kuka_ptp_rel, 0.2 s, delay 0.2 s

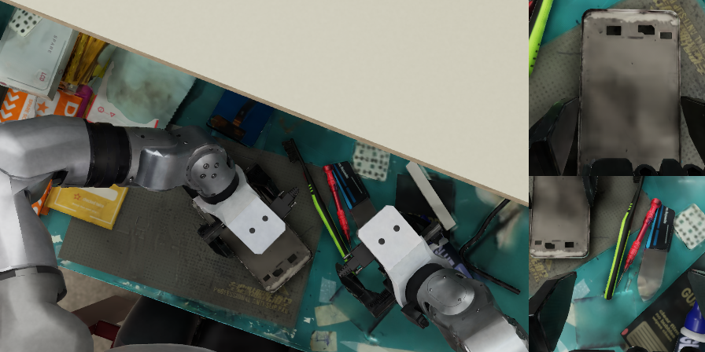R joints -30 -74 35 -36 64 51 10, 214 -104 97, 26 50 -82, 88 -48 -2, 80. L joints -72 49 -97 -3 -29 8 -43, 188 27 24, -27 -46 -85, -88 48 2, 74. Camera 132 -7 891, 14 5 -99, 34 -94 0

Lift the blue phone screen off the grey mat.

R: GRIP(81.4)
L: PTP_REL {A1 0.11, A2 0.22, A3 0.06, A4 -0.24, A5 0.02, A6 0.21, A7 0.35}
L: GRIP(81.4)
